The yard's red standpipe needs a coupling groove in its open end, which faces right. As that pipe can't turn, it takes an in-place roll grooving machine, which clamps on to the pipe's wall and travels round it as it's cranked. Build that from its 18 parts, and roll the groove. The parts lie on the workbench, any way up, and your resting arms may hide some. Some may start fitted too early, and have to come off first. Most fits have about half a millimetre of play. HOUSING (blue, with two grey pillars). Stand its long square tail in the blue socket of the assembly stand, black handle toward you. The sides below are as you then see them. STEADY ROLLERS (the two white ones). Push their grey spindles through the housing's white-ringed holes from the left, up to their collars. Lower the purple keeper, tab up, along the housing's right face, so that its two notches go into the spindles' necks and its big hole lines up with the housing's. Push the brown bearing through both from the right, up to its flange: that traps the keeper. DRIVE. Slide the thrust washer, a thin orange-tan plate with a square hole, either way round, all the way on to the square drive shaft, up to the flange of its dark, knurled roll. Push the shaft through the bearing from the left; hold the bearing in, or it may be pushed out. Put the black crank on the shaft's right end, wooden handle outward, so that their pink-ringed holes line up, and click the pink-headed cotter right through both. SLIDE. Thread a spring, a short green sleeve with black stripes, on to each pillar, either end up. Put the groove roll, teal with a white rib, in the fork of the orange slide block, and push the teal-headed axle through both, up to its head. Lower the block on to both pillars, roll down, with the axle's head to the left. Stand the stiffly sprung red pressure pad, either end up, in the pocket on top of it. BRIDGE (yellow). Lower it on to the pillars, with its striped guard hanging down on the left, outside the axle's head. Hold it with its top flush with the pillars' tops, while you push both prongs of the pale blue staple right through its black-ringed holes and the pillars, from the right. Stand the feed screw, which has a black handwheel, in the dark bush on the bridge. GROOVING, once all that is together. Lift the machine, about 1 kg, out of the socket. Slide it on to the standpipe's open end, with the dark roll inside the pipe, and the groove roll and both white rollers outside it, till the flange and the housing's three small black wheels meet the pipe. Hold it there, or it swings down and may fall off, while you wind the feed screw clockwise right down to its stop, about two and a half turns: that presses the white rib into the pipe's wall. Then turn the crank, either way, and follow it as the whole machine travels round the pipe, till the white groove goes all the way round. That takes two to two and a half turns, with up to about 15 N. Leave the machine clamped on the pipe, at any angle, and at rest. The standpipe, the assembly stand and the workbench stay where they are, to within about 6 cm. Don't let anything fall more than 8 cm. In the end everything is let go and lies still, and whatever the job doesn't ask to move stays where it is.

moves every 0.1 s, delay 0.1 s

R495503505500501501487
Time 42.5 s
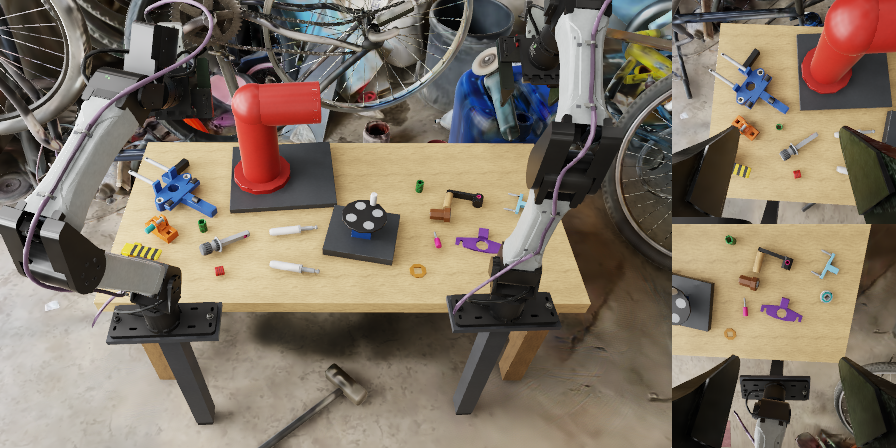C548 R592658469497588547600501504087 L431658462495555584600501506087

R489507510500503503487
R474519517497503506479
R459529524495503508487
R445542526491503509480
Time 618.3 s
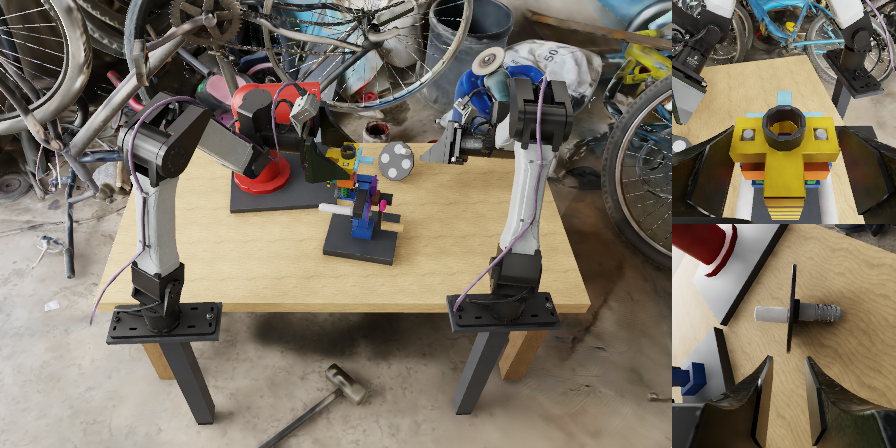C548 R556729508414529542550561561028 L512688459598497480480500402086

R500491495
R501490498
R501494499
R500499498
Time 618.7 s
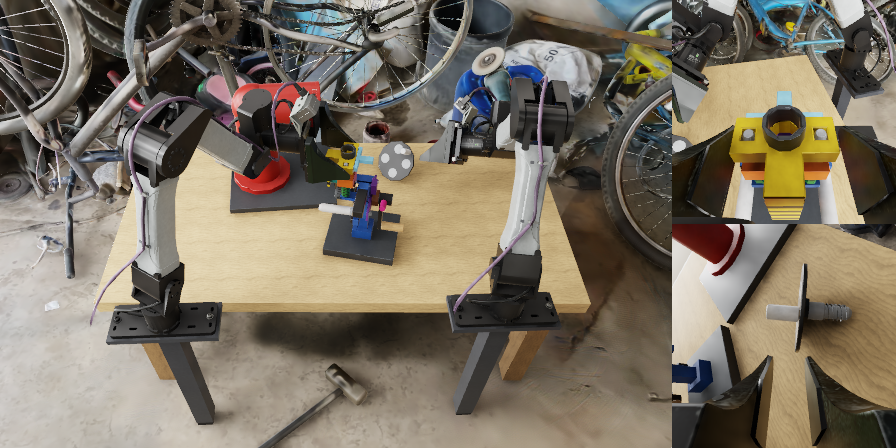C548 R556726507413527542549560563028 L512688459598497480480500402086

R500502498
R500503498
R500502499
R500502499
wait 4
R500499504502502500500
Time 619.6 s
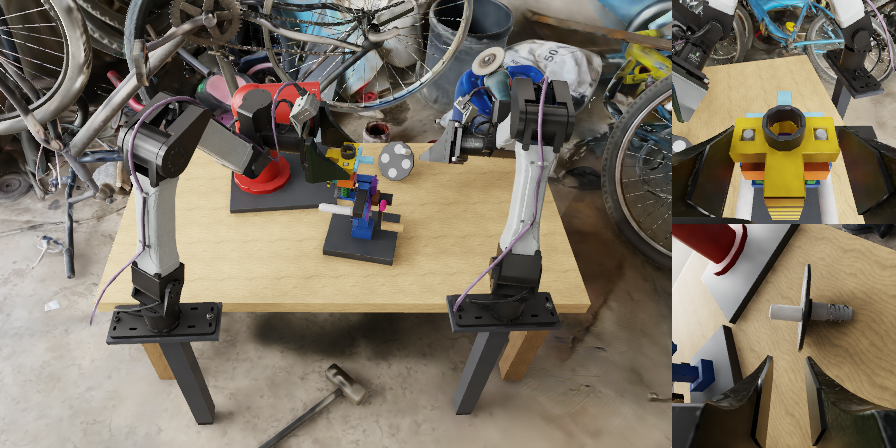C548 R556726507413527541549561563028 L512688459598497480480500402086

R500497508504503499500
R498495512506507500500
R498492517508510499500
R493497516507511499495
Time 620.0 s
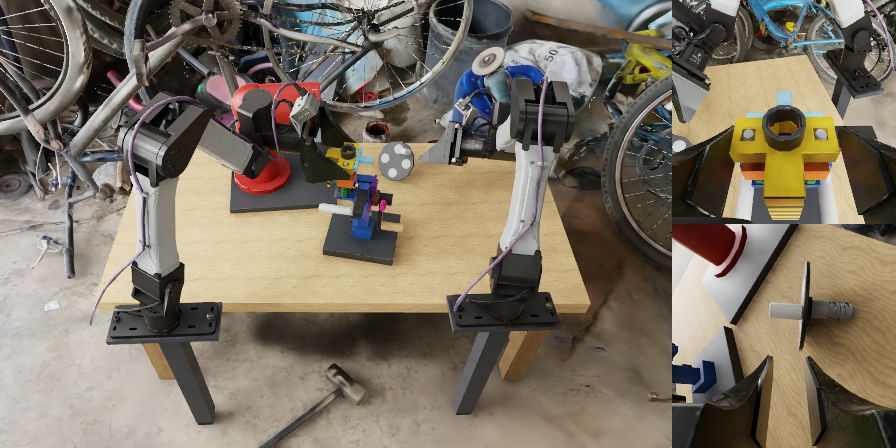C548 R556728506415527545551562559027 L512688459598497480480500402086

R487499516507511499495
R481506516506508499494
R479513517504505499500
R483517518503503499500
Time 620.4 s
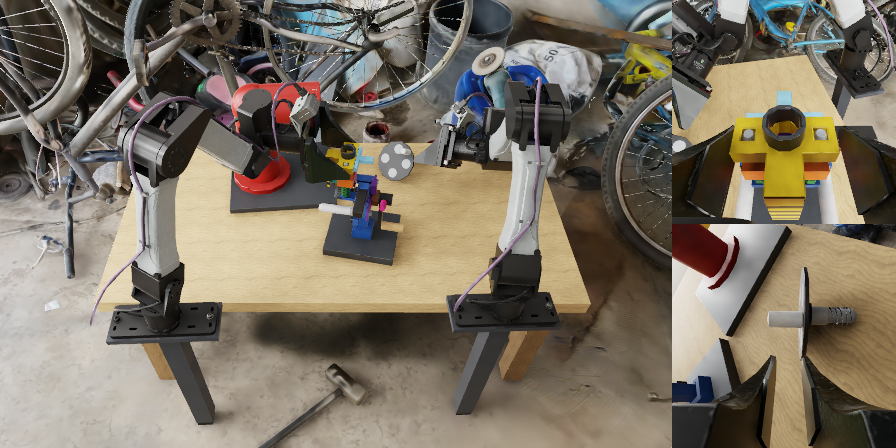C548 R550729507417527549554561558021 L512688459598497480480500402086

R487523516
R490519517502503499500
R490513520504503499500
R491510520504502499500
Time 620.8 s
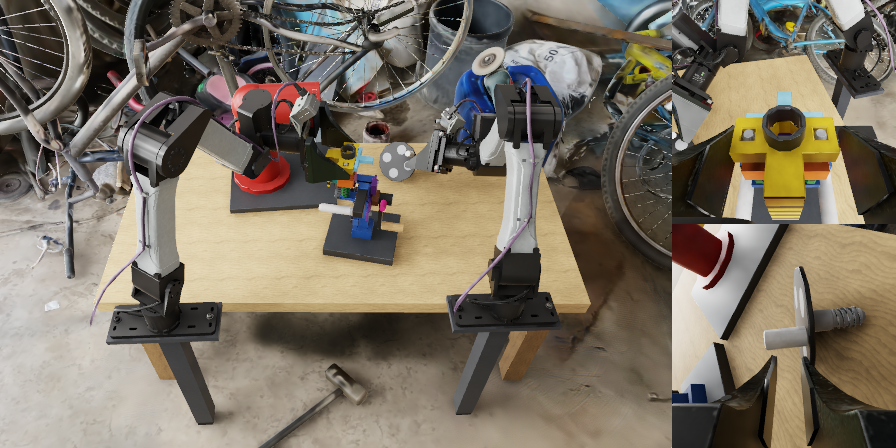C548 R547734508417528548554563555021 L512688459598497480480500402086

R491511518504502499500
R494510515504502499500
R496509513504502499500
R497507513504502499500
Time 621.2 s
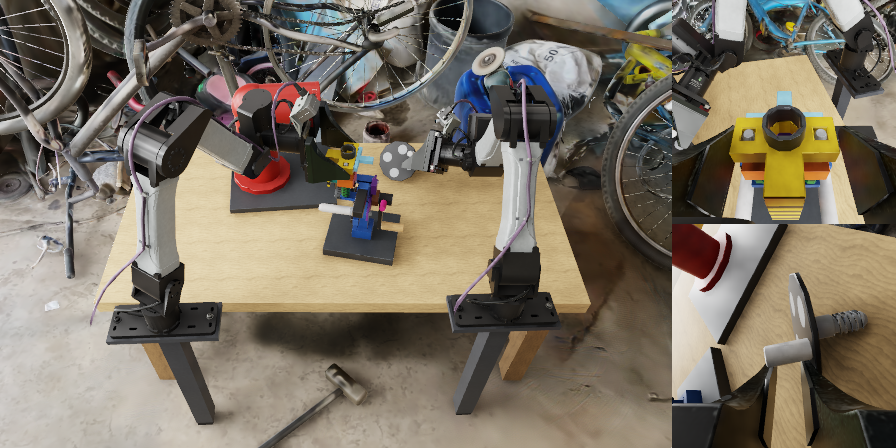C548 R546735509417528548554564555021 L512688459598497480480500402086

R498506514504502499500
R498506514504502499500
R497506513504502499500
R498505510504502499500
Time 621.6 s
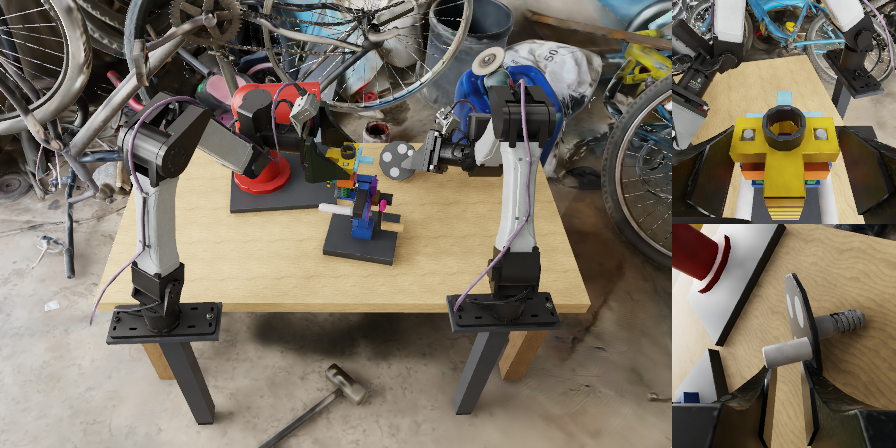C548 R546736511417528549554563556021 L512688459598497480480500402086

R499502506503502499500
R500499505
R501499504
hold
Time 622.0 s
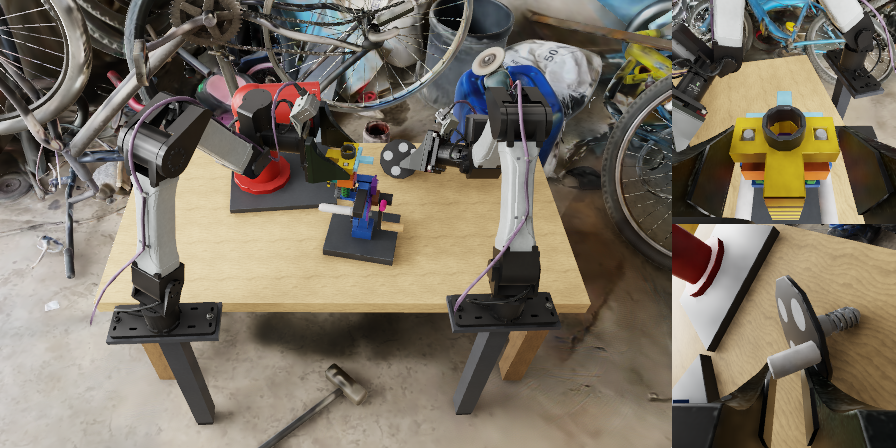C548 R545737512418527551556561556021 L512688459598497480480500402086

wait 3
R504498495498499500500
R508496492
R512492489497499500500
R516488485497499500500
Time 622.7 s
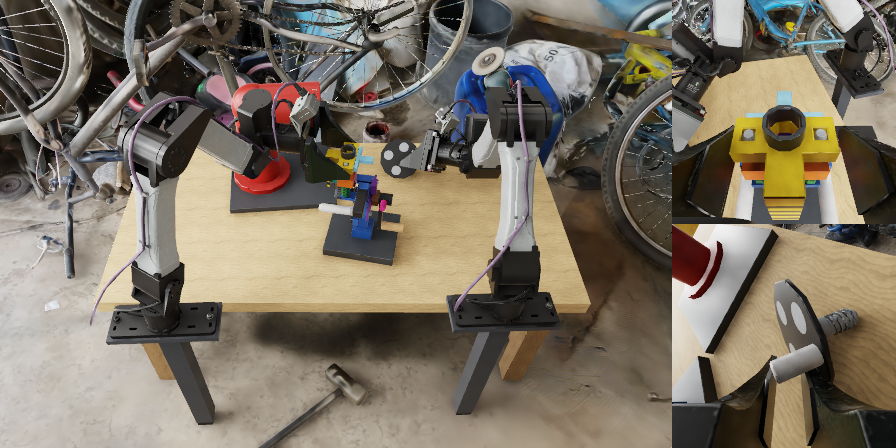C548 R545737512419527551556561556021 L512688459598497480480500402086

R519483482497498500500
R520477481
R518474480499497500500
R516476478498497500500
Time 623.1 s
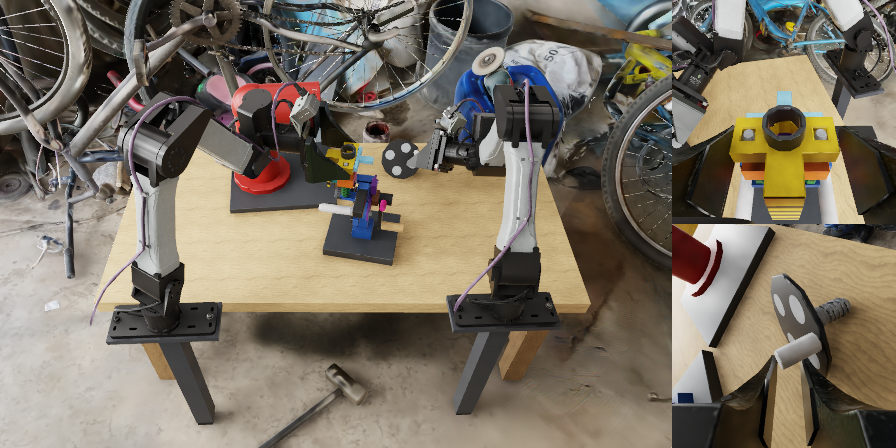C548 R551733511419528552557561555021 L512688459598497480480500402086

R516477477498497500506
R517477478499497501506
R513480482500498501506
R508483487501498501500
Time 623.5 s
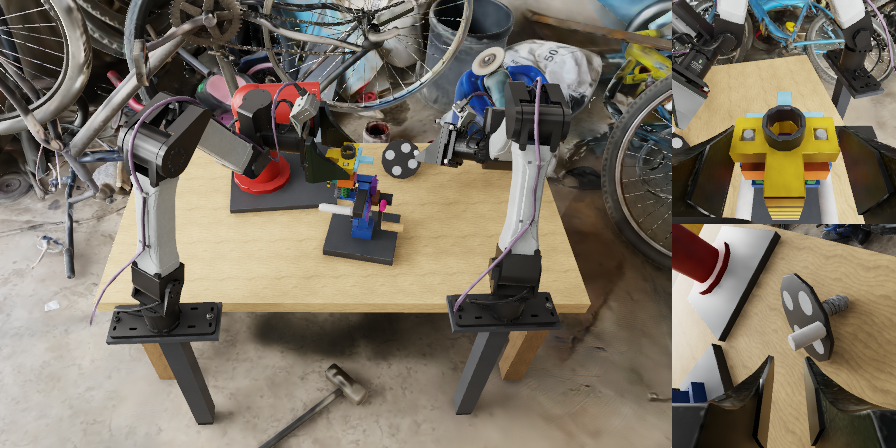C548 R555727509420528553557560556027 L512688459598497480480500402086

R499492489500497501500
R494499489499497501500
R494499490499497501500
R496498490499497501500
R497498490499497501500
R497498490
R497498490
R497498490
R497498491
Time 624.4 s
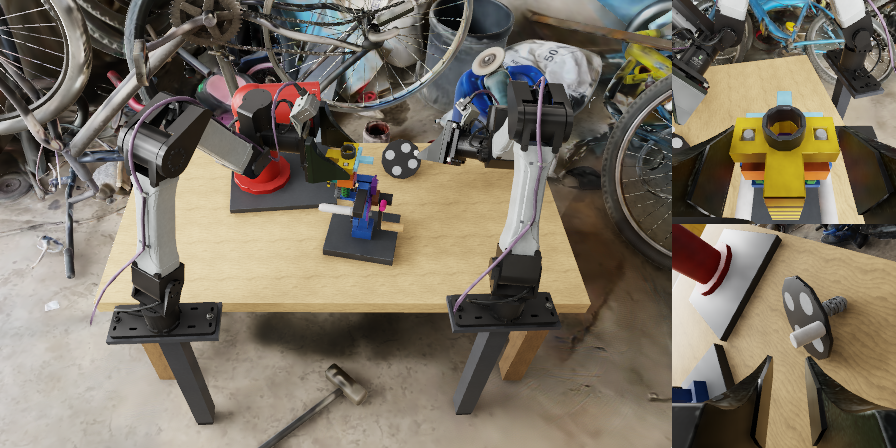C548 R555727508419528552557561556028 L512688459598497480480500402086

R498498492
R498496495
R499496497
R500496499
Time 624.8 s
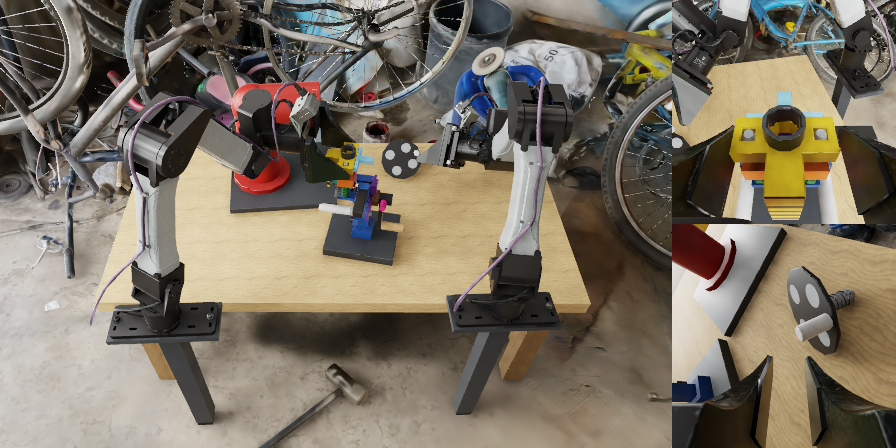C548 R555728506418527551555562556028 L512688459598497480480500402086

R500496500
hold
hold
hold
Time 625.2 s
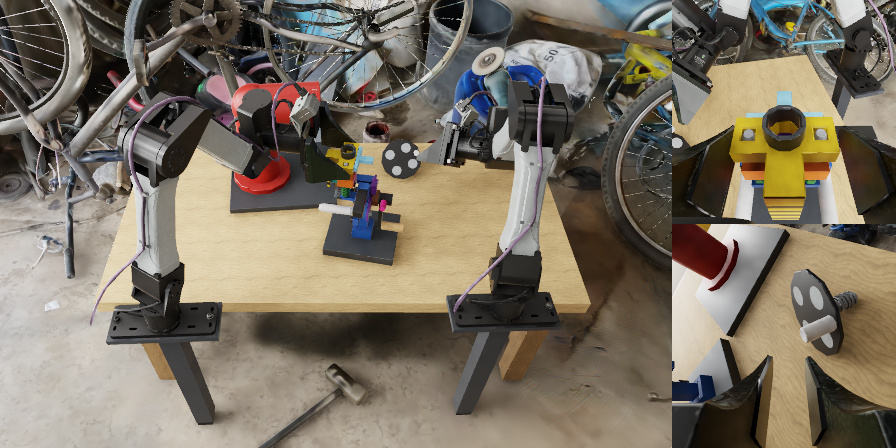C548 R554726506418527551555561557028 L512688459598497480480500402086

hold
hold
hold
R500497498498500500500
R500495496496500500500
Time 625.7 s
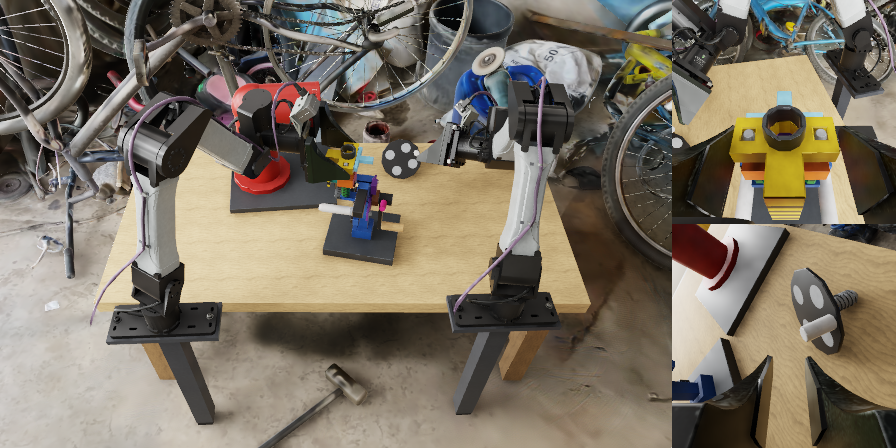C548 R554727506418528550555562556028 L512688459598497480480500402086

R500489498496499499500
R500485500497499499500
R500484502497498499500
R500482505497498499500
